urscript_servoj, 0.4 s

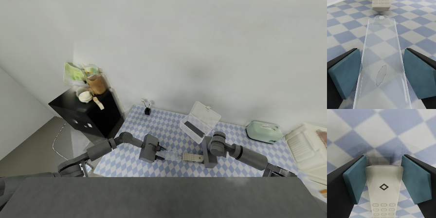R joints 125 -80 24 89 36 -95 -20, 326 -257 24, 0 -1 -100, -99 11 0, 43. L joints -109 -94 145 -65 -60 50 67, 357 8 22, -9 -76 -64, -99 12 0, 54. Torso joints 12. Base. Camera 71 -3 764, 68 0 -73, 0 -100 -1
servoj([2.1832, -1.3876, 0.4181, 1.5565, 0.6304, -1.6641, -0.3407]) # right
rq_move(121) # right
servoj([-1.9043, -1.6343, 2.5248, -1.1416, -1.0419, 0.8764, 1.1698]) # left
rq_move(86) # left
set_torso([0.012])
set_base([0.000, 0.000, 0.0000])

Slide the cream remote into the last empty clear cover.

servoj([2.1823, -1.4241, 0.3990, 1.5082, 0.6209, -1.6425, -0.3362]) # right
rq_move(162) # right
servoj([-1.9021, -1.6335, 2.5265, -1.1432, -1.0355, 0.8785, 1.1678]) # left
rq_move(118) # left
set_base([0.000, 0.000, 0.0006])
